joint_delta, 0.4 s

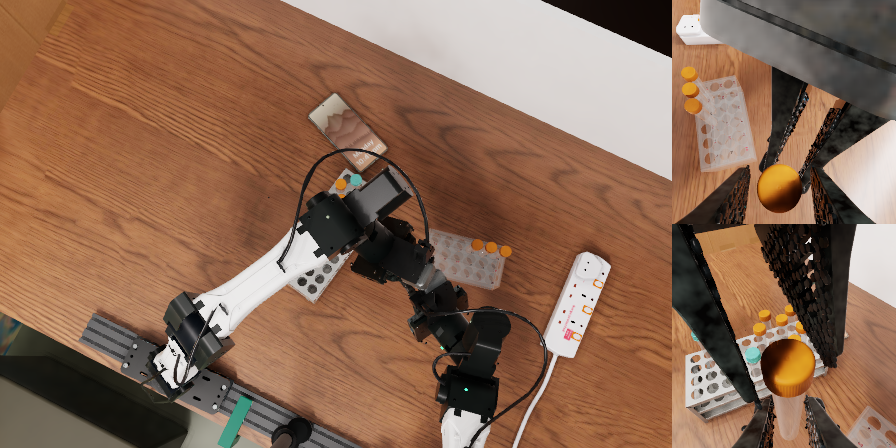R joints 11 75 47 -3 -45 -23, 333 -63 232, 46 81 -37, 87 -50 -2, 15. L joints -29 113 117 -73 40 57, 338 -55 271, -5 -68 -73, -100 4 2, 32. Camera 159 -11 1470, 16 8 -98, 44 -90 0

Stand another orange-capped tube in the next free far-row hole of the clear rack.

R480501513494493492495 L518483496484501506499
